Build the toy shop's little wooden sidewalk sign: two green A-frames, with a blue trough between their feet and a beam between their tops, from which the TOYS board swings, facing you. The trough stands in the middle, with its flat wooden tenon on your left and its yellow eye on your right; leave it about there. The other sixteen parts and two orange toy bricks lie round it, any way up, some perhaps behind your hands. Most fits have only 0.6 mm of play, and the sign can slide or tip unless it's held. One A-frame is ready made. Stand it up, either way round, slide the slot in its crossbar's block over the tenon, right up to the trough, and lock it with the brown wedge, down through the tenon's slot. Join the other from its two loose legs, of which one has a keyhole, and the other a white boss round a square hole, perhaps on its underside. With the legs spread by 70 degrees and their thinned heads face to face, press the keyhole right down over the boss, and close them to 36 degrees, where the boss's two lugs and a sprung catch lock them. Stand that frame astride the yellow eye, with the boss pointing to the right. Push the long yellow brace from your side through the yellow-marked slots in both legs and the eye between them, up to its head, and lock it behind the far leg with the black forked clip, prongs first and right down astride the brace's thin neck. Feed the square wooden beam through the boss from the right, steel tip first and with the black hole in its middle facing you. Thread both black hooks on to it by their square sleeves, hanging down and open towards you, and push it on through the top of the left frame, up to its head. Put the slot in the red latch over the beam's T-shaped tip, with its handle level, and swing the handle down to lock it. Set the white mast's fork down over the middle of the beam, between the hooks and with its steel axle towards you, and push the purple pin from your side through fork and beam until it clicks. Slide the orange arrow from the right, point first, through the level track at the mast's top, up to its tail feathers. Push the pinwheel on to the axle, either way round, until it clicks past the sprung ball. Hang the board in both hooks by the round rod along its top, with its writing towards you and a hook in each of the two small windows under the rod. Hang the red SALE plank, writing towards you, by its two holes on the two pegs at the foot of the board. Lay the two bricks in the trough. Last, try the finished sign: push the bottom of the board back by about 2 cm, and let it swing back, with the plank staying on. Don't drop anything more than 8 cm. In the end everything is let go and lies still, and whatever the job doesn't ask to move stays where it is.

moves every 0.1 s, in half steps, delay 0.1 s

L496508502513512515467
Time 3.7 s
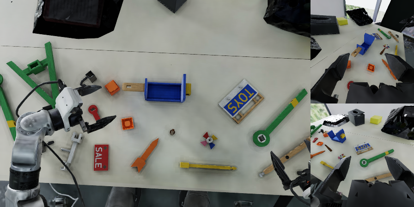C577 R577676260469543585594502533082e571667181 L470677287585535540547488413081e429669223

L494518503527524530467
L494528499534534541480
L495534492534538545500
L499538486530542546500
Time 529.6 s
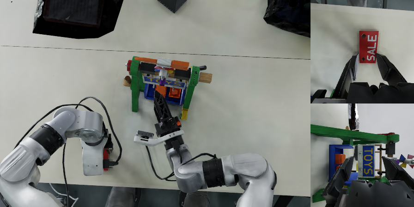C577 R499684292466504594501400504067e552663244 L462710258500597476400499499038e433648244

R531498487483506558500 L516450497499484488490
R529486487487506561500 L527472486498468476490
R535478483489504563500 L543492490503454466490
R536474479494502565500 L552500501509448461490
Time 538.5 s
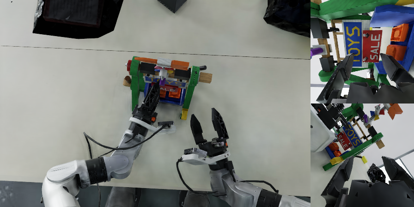C577 R526678280471487595554416506067e577660219 L502688301539500592500600500059e447675239

hold
L496502502
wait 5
L493500485
L488502473
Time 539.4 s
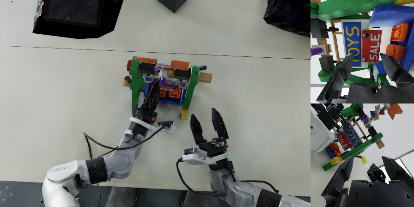C577 R526678280471487595554416506067e577660219 L501689301539500592500600500060e446675238

L489500465
L496498476
L494498480
L494500480
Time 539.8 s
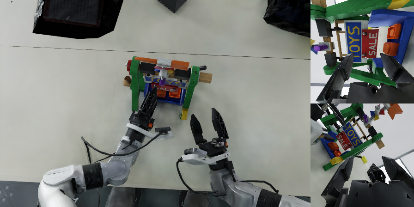C577 R526678280471487595554416506067e577660219 L500689297539500592500600500060e444675236

L492502479
L494500480
L494500480
L494500480
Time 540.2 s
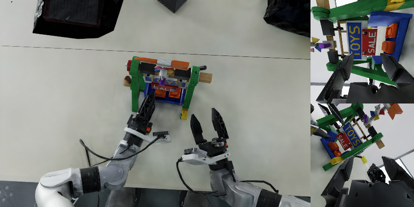C577 R526678280471487595554416506067e577660219 L498689294539500592500600500060e443676235

L497502484
L499502490
L499502494
L499502494
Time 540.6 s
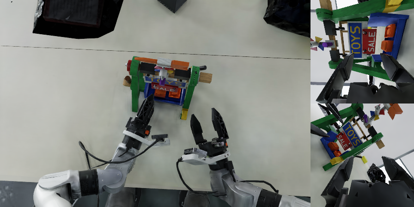C577 R526678280471487595554416506067e577660219 L498689292539499592500600501060e442676234

L499502494
L500500496
hold
hold
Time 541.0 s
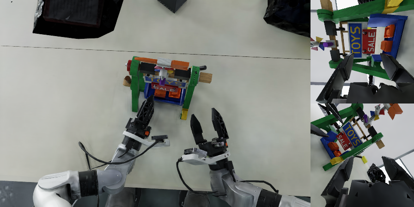C577 R526678280471487595554416506067e577660219 L498689292539499592500600501060e441676234

hold
hold
L491498511503484484460
L480494520505468469460
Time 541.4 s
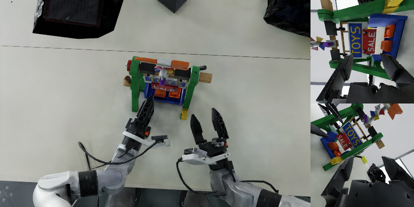C577 R526678280471487595554416506067e577660219 L497689292539499592501600501053e442676233

L469492533506454457460
L461490538508452457471
L470494527506468473484
L483498514503484490500
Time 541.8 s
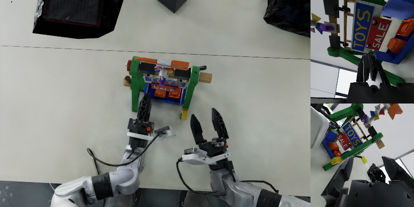C577 R526678280471487595554416506067e577660219 L494688296515489598524597507000e450683229

L494500505
hold
L505502516
L507502530
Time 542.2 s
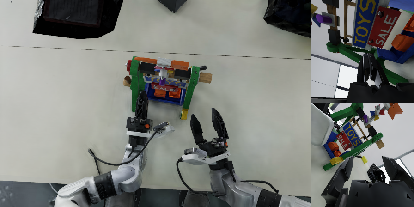C577 R526678280471487595554416506067e577660219 L492687297510488599525596510000e452684229

L509500535
L507502534
L509504529
L506502528
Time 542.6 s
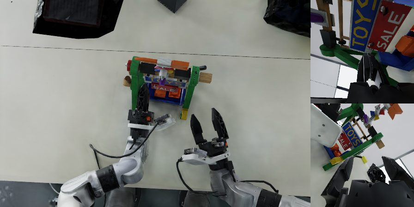C577 R526678280471487595554416506067e577660219 L492687302509487599525596510000e454683232

L508502525
L506500526
L508500517
L505500508
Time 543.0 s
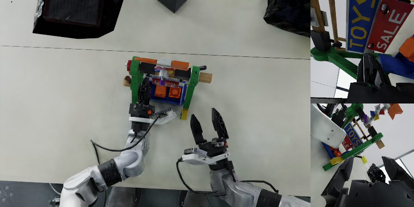C577 R526678280471487595554416506067e577660219 L493688306509488599525596510000e455682234

L504500504
L504498502
L504498502
L504498502
L504498502
L502498502
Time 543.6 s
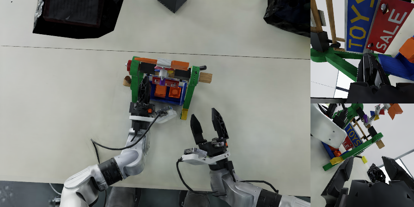C577 R526678280471487595554416506067e577660219 L493688307510488599525596509000e456682234

hold
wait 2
L496500472
L492500451
L495496438
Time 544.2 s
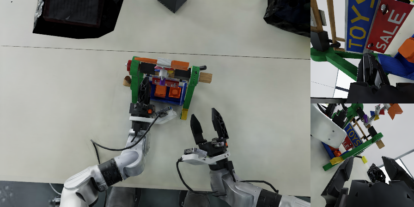C577 R526678280471487595554416506067e577660219 L493688305509489599526596508000e455682234

L497494460
L497494466
L495496468
L495498464
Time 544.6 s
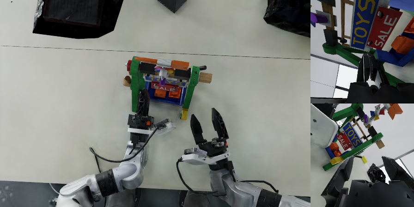C577 R526678280471487595554416506067e577660219 L492688298510489599526596508000e453684229

L495498470
L498498474
L496498476
L496498476
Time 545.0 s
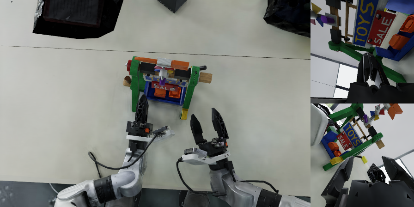C577 R526678280471487595554416506067e577660219 L492688294510489599526596509000e451684227

L496500476
L498500478
L499500484
L499500490
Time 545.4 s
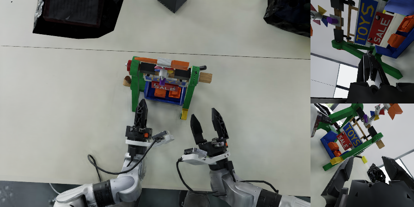C577 R526678280471487595554416506067e577660219 L491688291510488599526596509000e450685225

L499500494
L499502494
L499502494
L499502494
L500500496
L500500496
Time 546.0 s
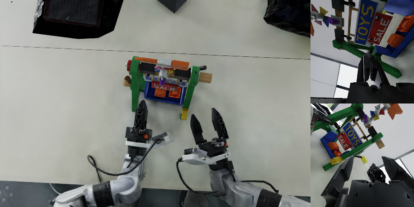C577 R526678280471487595554416506067e577660219 L491688290510488599526596509000e450685225

hold
hold
hold
hold
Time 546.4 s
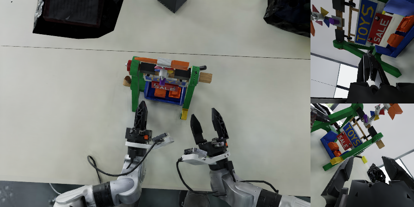C577 R526678280471487595554416506067e577660219 L491688290510488599526596509000e450685224

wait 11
L500500500498500500540
L500500500498500500540
L500500500498500500540
L500500502500500500540
L500500502500500500539
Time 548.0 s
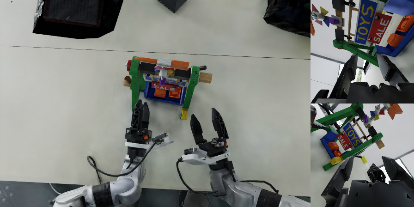C577 R526678280471487595554416506067e577660219 L491688290510489599526596509048e450685224

L500500502500500500525
L500500502500500500509
hold
hold
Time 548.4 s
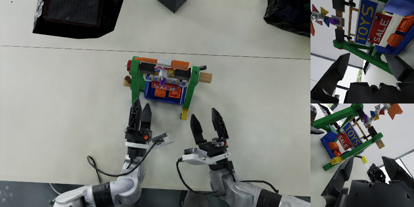C577 R526678280471487595554416505067e577660219 L491688290510489599526596509079e450685224

hold
hold
hold
hold
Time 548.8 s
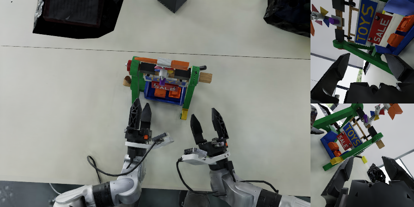C577 R526678280471487595554416505067e577660219 L491688290510489599526596509079e450685224

hold
hold
hold
hold
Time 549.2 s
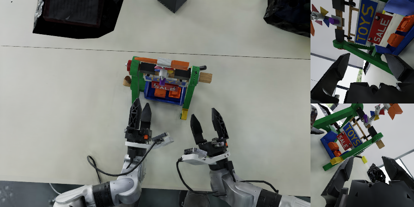C577 R526678280471487595554416505067e577660219 L491688290510488599526596509079e450685224

hold
hold
hold
hold
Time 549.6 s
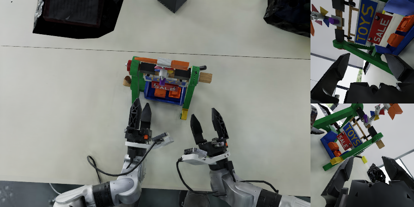C577 R526678280471487595554416506067e577660219 L491688290510489599526596509079e450685224

done
